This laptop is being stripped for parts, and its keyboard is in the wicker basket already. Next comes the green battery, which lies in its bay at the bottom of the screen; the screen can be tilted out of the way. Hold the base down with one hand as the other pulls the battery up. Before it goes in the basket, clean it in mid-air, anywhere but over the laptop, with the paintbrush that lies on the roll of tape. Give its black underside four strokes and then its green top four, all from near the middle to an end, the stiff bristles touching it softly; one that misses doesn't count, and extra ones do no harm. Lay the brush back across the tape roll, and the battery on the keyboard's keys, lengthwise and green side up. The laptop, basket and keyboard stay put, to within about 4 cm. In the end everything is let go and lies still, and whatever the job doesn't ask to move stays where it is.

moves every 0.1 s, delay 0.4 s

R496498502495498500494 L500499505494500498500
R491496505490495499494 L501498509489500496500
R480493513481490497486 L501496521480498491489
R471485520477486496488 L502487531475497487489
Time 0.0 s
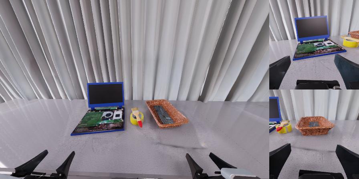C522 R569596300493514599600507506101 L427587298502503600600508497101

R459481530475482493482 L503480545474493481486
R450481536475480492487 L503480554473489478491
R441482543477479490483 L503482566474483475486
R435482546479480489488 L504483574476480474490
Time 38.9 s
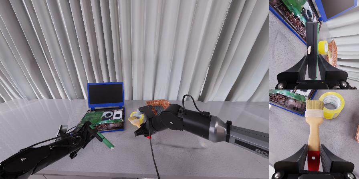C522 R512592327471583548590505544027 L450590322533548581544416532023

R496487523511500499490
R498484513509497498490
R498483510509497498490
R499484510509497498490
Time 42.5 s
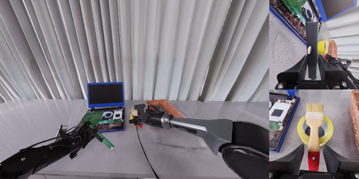C522 R508604357483571568597500524042 L450590322533548581544416532023

R503478496504500503500 L514498515495504498490
R503455492507499506506 L526498526492508496490
R503436488510499509506 L534499533490512495490
R498437480505495508505 L540497537491514493490
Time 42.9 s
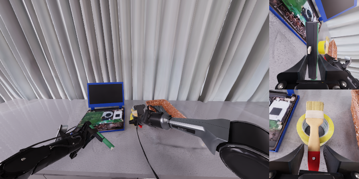C522 R508605357483572568597500524042 L450590322534548581543416532023

R493447472499492505500 L542495538492514491490
R485466468491487503500 L542494537494514490490
R481478466487483502500 L543492536495515489490
R477485465485478504500 L538491527496514490490
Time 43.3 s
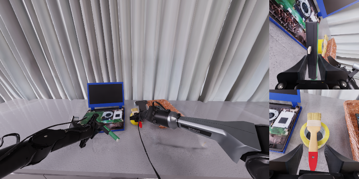C522 R509593356479566572597504525048 L458588332541553575542416536023

R478487466484476506500 L533489519498512491490
R478486467486473510500 L522489506499509493490
R477484468487472514500 L515489496500507495490
R478485473490476515500 L511488491500506495490
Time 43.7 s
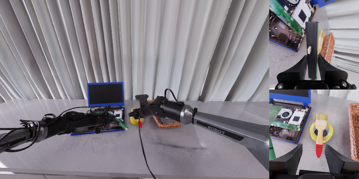C522 R506583346469572561593509536050 L469588347554554565539416538023

R480484478493480515500 L509488490501505496490
R484487486496488511500 L509487490501505496490
R487490492498494508500 L508487490501504496490
R488491495498498507500 L507488491501503496490
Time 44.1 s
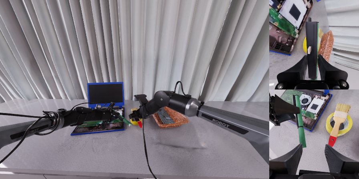C522 R502581336451579537579523558050 L473589353558553561538415538023

R489492496498499507500 L504490494501502497490
R489492497498499507500 L502494496
R490492497498499507500 L501499497
R491493497498500506500
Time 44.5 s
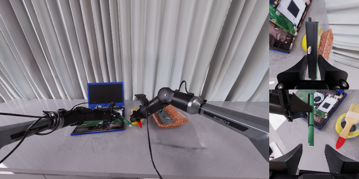C522 R500579332442577527569529566050 L475588352561552560537415537023

R494495499499500504500
R496497500 L499502500
R498498500 L499502500
hold
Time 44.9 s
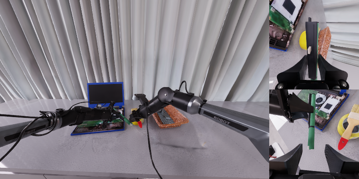C522 R498578332439575526568532566050 L476586351563550559536413535023

hold
hold
R492502506
R485504512499500501500
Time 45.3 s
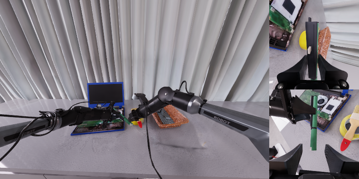C522 R497577331438574525567534566050 L476586351563550559536413535023

R475507519499500501495
R469510522498501501495
R468511522498501502493
R470511521
R475513515499501501494
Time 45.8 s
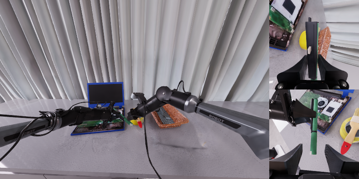C522 R494577334437573526566534567049 L476586351563550559536413535023

R480513510
R488507504
R495501501
R498495500501500500462
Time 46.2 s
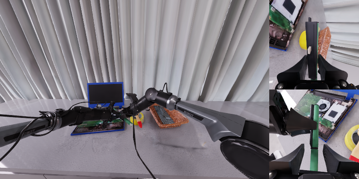C522 R484582341436573524566536566041 L476586351563550559535413535023

R499494499501500500462
R499494498501500500478
R500495499501501500479
R500495499501500500479
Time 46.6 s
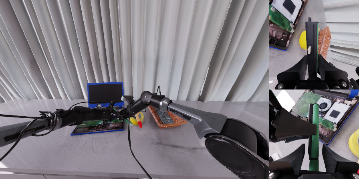C522 R480586343436573524567537565030 L476586351563550559535413536023

R501494499 L500501500500500501519
R500494499 L500502500500500501519
R500494500 L493497494501499500518
R500494500 L487492488502497500505
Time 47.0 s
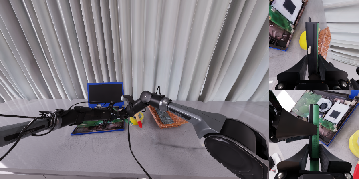C522 R480586343436573524567537565022 L476586351563550559535414536023

R512493506503503500490 L471489477503494500506
R524493512504506499490 L458490470503490500500
R546493523506512497490 L448498468502486500500
R563490533508517496490 L445507469500484500500
